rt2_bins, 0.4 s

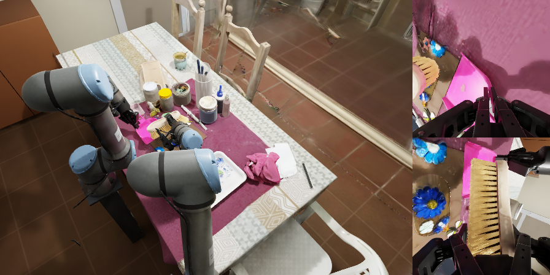R 415 314 142, 12 85 -52, -25 53 81, 67. L 284 480 48, 18 -41 -89, -55 71 -44, 6. Camera 79 -459 1082, 35 50 -79, 82 -58 0

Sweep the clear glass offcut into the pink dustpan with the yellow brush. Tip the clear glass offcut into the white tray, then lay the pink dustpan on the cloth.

0 128 124 130 127 130 128 173 128 128 128 128 128 128 255
